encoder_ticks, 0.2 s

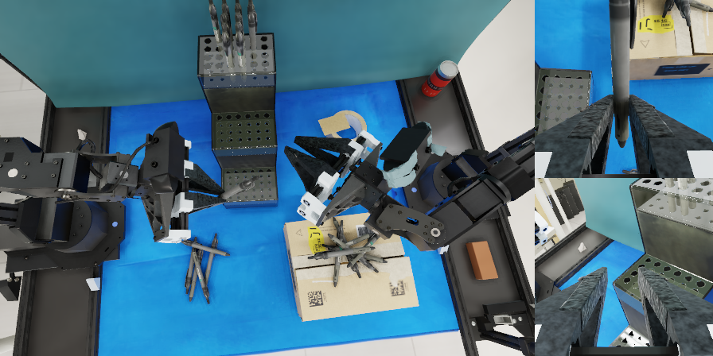R joints 26 -9 17 -87 72 111, 17 -44 379, 72 69 -12, 65 -72 -24, 21. L joints -4 -26 28 -2 37 -3, -28 85 308, -7 -77 -63, -100 2 8, 9. Camera -146 18 779, 29 -3 -96, -11 -99 0
2348,1943,2240,1055,2871,3306,21,2005,1757,2364,2024,2468,2009,9

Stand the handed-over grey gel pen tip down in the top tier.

2387,1955,2255,1022,2901,3354,27,2028,1724,2364,2035,2425,2040,0
